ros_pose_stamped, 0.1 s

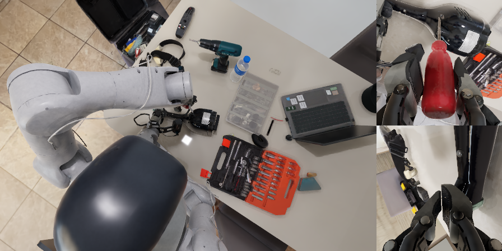R 344 190 48, 80 25 -54, -52 -15 -84, 0. L 384 77 247, 13 -5 -99, 65 -75 12, 32. Camera 199 -61 1086, 14 10 -99, 56 -83 0
right_pose: {position: {x: 0.3437, y: 0.1905, z: 0.0484}, orientation: {x: -0.704, y: 0.526, z: -0.282, w: 0.385}}
right_gripper: {position: 0.0000}
left_pose: {position: {x: 0.3837, y: 0.0774, z: 0.2469}, orientation: {x: 0.934, y: 0.352, z: 0.051, w: 0.045}}
left_gripper: {position: 0.0325}

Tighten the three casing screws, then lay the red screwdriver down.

right_pose: {position: {x: 0.3406, y: 0.1883, z: 0.0394}, orientation: {x: -0.710, y: 0.526, z: -0.279, w: 0.376}}
left_pose: {position: {x: 0.3901, y: 0.0734, z: 0.2493}, orientation: {x: 0.929, y: 0.364, z: 0.051, w: 0.040}}
left_gripper: {position: 0.0000}
